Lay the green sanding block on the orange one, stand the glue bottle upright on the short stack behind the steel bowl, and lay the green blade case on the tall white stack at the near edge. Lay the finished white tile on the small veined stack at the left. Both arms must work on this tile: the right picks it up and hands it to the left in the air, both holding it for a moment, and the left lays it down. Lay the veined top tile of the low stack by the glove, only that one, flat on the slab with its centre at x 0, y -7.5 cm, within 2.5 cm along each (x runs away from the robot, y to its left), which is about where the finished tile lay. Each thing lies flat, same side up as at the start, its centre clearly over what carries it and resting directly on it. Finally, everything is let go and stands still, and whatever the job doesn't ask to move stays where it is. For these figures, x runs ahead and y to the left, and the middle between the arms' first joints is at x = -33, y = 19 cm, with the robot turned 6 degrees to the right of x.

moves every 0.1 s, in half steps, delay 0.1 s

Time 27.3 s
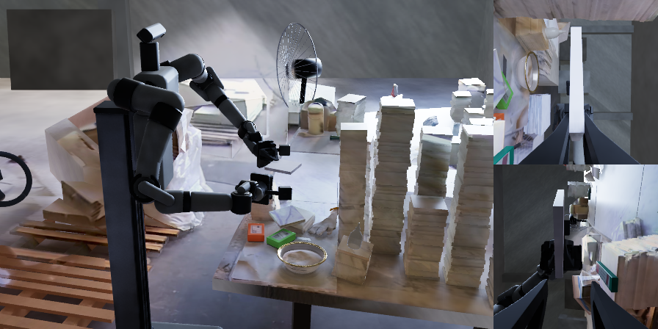C520 R521672682537507592496600494036e427652620 L528667721544503410501400497010e454605801

R517566452479506508505 L475518633507492505491
R517566448479506508500 L475520633507492505491
R515560454481504508500 L477522627507492505491
R516558460483504508500 L478520623507494505491
R510550475488502505500 L480532603504494504491
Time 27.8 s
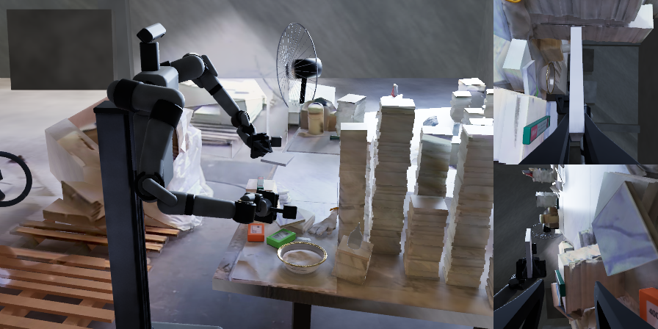C520 R526687671541525588489597478041e431650619 L524670753550509414505400492010e449595804

R505548487492502503500 L482544584504494504491
R502540500 L483566554
R501536506 L487580529
R500524504 L490590503
R500516502 L491598493
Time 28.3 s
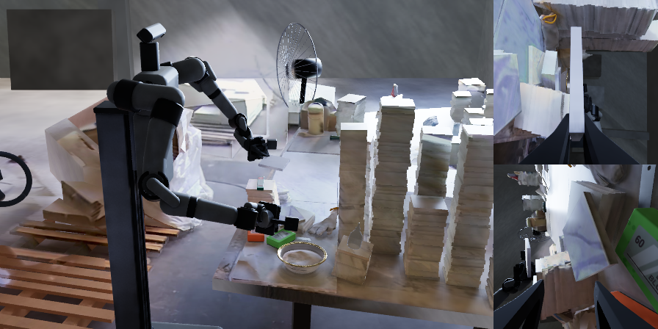C520 R527697668541530586487596473041e434650619 L522683771553513416506401488010e450602803

R502510500 L491588489
R502508500 L493576491
R500506502 L491556495
R500508502 L497538494
R500508500 L495524494
